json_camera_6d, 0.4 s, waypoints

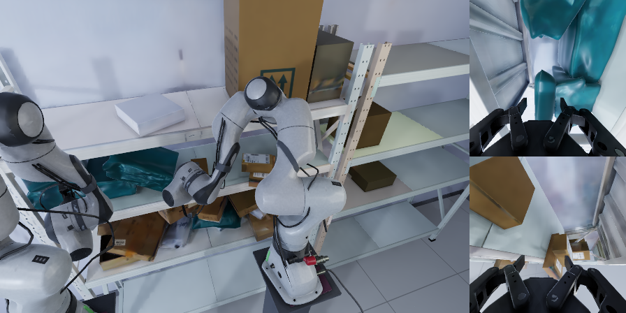R -53 98 1241, 55 -17 82, 41 -80 -44, 88. L -659 120 1030, -53 -52 67, -1 80 61, 77. Camera 907, 0 -80 -61
{"right": {"position": [-0.053, 0.098, 1.241], "rotation": [-0.729, -0.572, 0.377, 0.405, -0.803, -0.436], "gripper": 0.088}, "left": {"position": [-0.659, 0.120, 1.030], "rotation": [0.847, -0.318, 0.426, -0.006, 0.796, 0.606], "gripper": 0.077}}

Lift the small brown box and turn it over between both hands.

{"right": {"position": [-0.105, 0.112, 1.244], "rotation": [-0.600, -0.764, 0.237, 0.779, -0.625, -0.047], "gripper": 0.088}, "left": {"position": [-0.659, 0.120, 1.030], "rotation": [0.847, -0.317, 0.427, -0.007, 0.796, 0.605], "gripper": 0.076}}
